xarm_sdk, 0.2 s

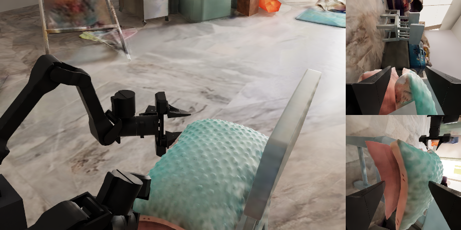R 191 -179 112, 75 42 -52, 43 29 86, 77. L 550 118 77, 86 -52 -1, 1 -2 100, 60. Camera -260 -861 791, 54 69 -47, 79 -61 0
right.set_servo_cartesian([191.0, -179.0, 112.0, 121.2, 2.1, 120.3])
right.set_gripper_position(761)
left.set_servo_cartesian([550.2, 117.7, 76.9, 90.9, -0.7, 59.0])
left.set_gripper_position(592)

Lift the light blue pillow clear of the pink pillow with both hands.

right.set_servo_cartesian([195.5, -176.5, 107.6, 120.3, 3.4, 121.5])
right.set_gripper_position(759)
left.set_servo_cartesian([558.9, 108.8, 76.5, 91.0, -0.5, 58.4])
left.set_gripper_position(532)
